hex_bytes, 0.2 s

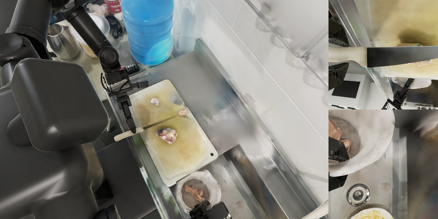R 207 1019 -62, 44 87 23, 46 -1 -89, 9. L -140 872 252, 26 57 -78, 28 -82 -50, 32. Camera 1080, 0 93 38, 100 0 0

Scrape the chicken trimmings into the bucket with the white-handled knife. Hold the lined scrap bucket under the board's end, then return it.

800800800800800800FFF8067AB83A800800800FFF
